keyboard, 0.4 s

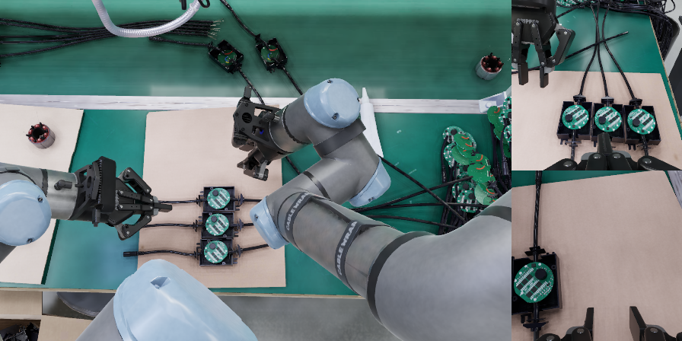R -45 918 361, -48 87 7, 13 -1 99, 36. L -187 852 237, 76 64 6, 7 0 -100, 0. Camera 973, -2 94 34, 100 2 0

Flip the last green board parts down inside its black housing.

R> d2 r1 s30 q3 l4 L> x1
